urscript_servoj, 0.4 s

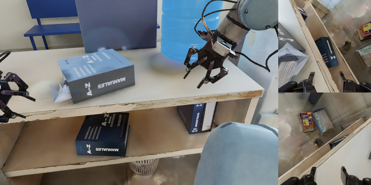R joints 63 -101 88 -72 -63 5, 456 -253 439, 15 43 -89, 51 74 44, 50. L joints 78 -119 113 -115 -106 -72, 407 278 426, 44 -37 -82, -69 45 -57, 50. Camera -89 -10 774, 83 -9 -55, -12 -99 -3
servoj([1.0960, -1.7605, 1.5341, -1.2604, -1.1005, 0.0932]) # right
rq_move(109) # right
servoj([1.3565, -2.0783, 1.9696, -2.0103, -1.8479, -1.2540]) # left
rq_move(109) # left

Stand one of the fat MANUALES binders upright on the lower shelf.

servoj([1.2003, -1.4900, 1.3387, -1.0353, -0.8217, 0.5792]) # right
rq_move(163) # right
servoj([1.3788, -2.0190, 2.0880, -2.4154, -2.0699, -2.0854]) # left
rq_move(165) # left
